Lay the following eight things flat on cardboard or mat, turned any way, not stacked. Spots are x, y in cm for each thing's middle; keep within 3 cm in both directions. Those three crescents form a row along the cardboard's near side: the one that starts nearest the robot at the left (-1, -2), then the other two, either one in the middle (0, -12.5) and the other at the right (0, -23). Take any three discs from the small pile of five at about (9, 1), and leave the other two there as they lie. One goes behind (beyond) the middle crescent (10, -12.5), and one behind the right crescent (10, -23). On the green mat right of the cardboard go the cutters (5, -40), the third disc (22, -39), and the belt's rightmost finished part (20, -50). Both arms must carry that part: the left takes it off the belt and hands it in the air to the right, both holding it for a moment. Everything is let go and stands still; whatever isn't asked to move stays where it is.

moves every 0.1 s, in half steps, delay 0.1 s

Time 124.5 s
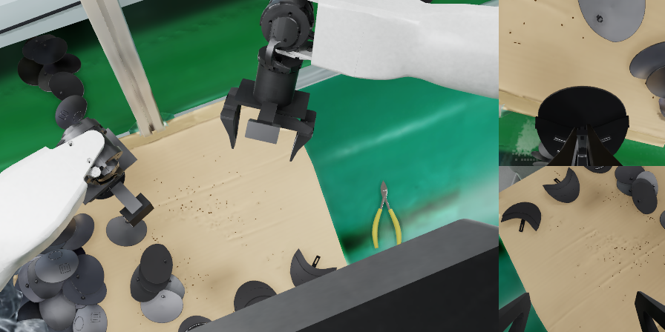C571 R506706328485582445403499525087e616649324 L441726324481596518427499431007e386660229

R505490535493510501500e503476510 L574482498510536506500e504496521
R503492520 L577484497509536506500e506498522
R499496504 L573480501511536504500
L573480501512534503500
L573480501512534503500
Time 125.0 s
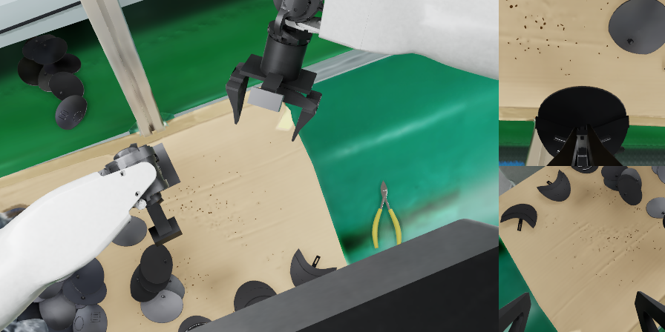C571 R507703335481580443405500532087e617646325 L458723323484593532410499457007e388660233

Re499482508 L575484500509534504500
Re501478509 L577484501510536502500
R500494504 L576482505512536503500
R496488509 L574482504513534501500
L574484504513534501500
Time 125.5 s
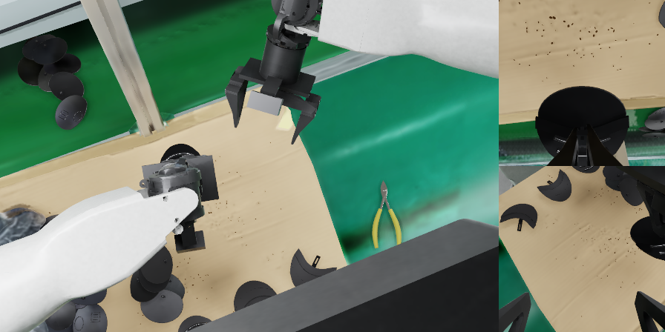C571 R506703334481580443405499531087e617644326 L476720323493589544401499486007e391662238

R504506495 L574484504511534500500e521518517
R503506497 L571484505511532500500e523520513
Re501482507 L548492500505520498500
Re501480509 L541492499505518498500
R500496504 L538492502507518499500
